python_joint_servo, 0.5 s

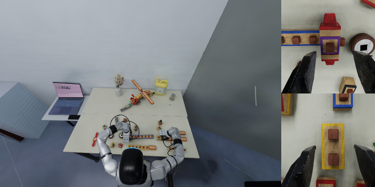R joints -49 -64 49 38 20 -16 79, 281 -223 40, -3 51 -86, 100 6 0, 51. L joints -97 49 -96 12 3 -39 -67, 278 89 79, -1 0 -100, -5 100 0, 50. Camera -57 -44 1066, 65 2 -76, 3 -100 -1
right.servo_j([-0.853, -1.114, 0.858, 0.656, 0.341, -0.278, 1.386])
right.gripper.move(0.051)
left.servo_j([-1.699, 0.849, -1.673, 0.203, 0.054, -0.689, -1.175])
left.gripper.move(0.050)

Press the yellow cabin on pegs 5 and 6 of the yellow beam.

right.servo_j([-0.872, -1.080, 0.993, 0.714, 0.373, -0.332, 1.302])
right.gripper.move(0.052)
left.gripper.move(0.048)
